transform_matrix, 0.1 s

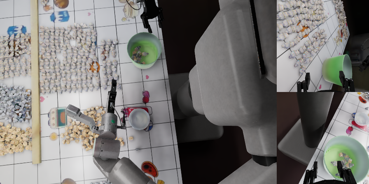R 159 -290 161, -22 71 -67, 89 42 15, 46. L 363 -59 121, -8 -87 -49, -35 -44 83, 68. Camera 274 110 898, -2 -18 -98, -99 12 0
right matrix: -0.389 0.895 -0.220 0.159 0.565 0.420 0.710 -0.290 0.728 0.152 -0.669 0.161; gripper: 0.046
left matrix: 0.934 -0.349 -0.077 0.363 -0.236 -0.441 -0.866 -0.059 0.268 0.827 -0.495 0.121; gripper: 0.068

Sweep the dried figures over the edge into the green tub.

right matrix: -0.384 0.898 -0.216 0.176 0.578 0.415 0.703 -0.327 0.721 0.145 -0.678 0.173; gripper: 0.070
left matrix: 0.934 -0.349 -0.077 0.363 -0.237 -0.442 -0.865 -0.059 0.268 0.826 -0.495 0.121; gripper: 0.070
